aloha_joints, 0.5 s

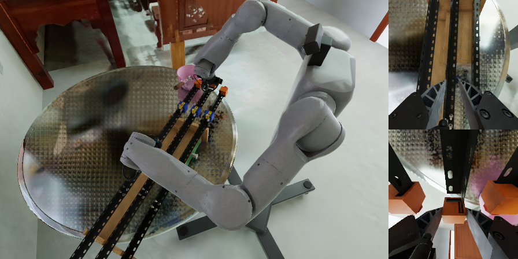R joints 18 -87 -84 -77 68 32 37, 448 -307 107, 0 -53 -85, 100 0 1, 40. L joints -130 34 129 -79 6 11 -82, 443 305 148, 9 -34 -94, -100 -6 -7, 25. Camera 120 640 940, 26 -56 -78, -91 -42 0
[-2.264, 0.587, 2.247, -1.374, 0.098, 0.196, -1.434, 0.30, 0.308, -1.519, -1.469, -1.342, 1.181, 0.556, 0.649, 0.48]

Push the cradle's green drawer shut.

[-2.442, 0.632, 2.420, -1.190, 0.076, 0.090, -1.479, 0.32, 0.308, -1.519, -1.469, -1.342, 1.181, 0.556, 0.649, 0.00]
